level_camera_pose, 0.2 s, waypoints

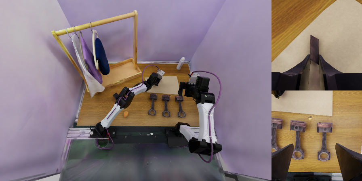R 362 725 395, -2 71 70, 100 0 3, 85. L 231 935 638, 65 40 65, 71 0 -71, 16. Camera 976, 0 87 49, 100 0 0
R590681349498571570600500503085 L558734410565540565571500429016

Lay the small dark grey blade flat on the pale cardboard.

L561733413566537566571500429000
